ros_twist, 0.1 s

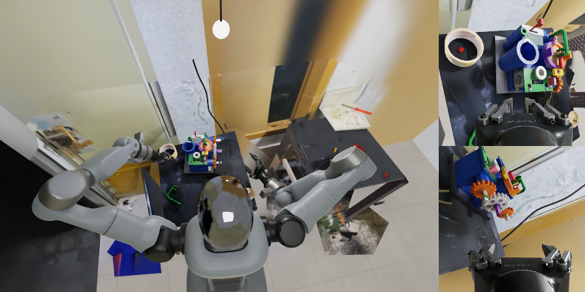R 435 -164 141, 87 47 -15, 30 -27 91, 87. L 436 231 195, 22 -50 -84, -10 -87 49, 24. Camera -173 16 1247, 54 -3 -84, -8 -100 -2

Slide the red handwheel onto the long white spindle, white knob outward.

right_twist: {linear: {x: 0.016, y: -0.147, z: -0.004}, angular: {x: 0.32, y: 0.06, z: -0.42}}
right_gripper: {position: 0.087}
left_twist: {linear: {x: 0.000, y: 0.000, z: 0.000}, angular: {x: 0.00, y: 0.00, z: 0.00}}
left_gripper: {position: 0.025}
